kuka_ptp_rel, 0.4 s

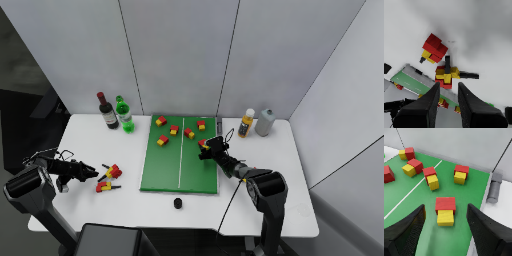R joints 21 118 -56 -16 -28 8, 469 -115 92, 77 41 -49, 47 -88 0, 59. L joints 38 113 -61 -45 65 -72, 312 380 73, 22 -61 -76, 70 64 -31, 27. Camera -88 -39 1027, 57 0 -82, 4 -100 3

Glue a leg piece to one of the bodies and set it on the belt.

R: PTP_REL {A1 0.11, A2 2.83, A3 -1.66, A4 0.78, A5 -1.11, A6 -0.82}
R: GRIP(58.3)
L: PTP_REL {A1 -1.39, A2 0.57, A3 2.19, A4 -1.68, A5 -3.00, A6 1.62}
L: GRIP(26.6)
